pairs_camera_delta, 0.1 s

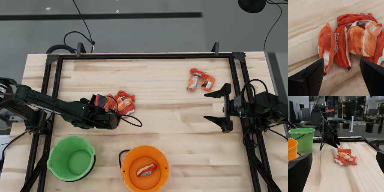R 233 38 892, -100 -9 2, 9 -93 37, 80. L -161 51 1032, 25 -23 94, 91 39 -15, 43. Camera 1040, 0 -39 -92

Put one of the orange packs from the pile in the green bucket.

R: position x=+0 y=+0 z=+0 | L: position x=-2 y=-2 z=+4 rotation rx=+0.4 ry=-0.2 rz=-0.4 grip=+1
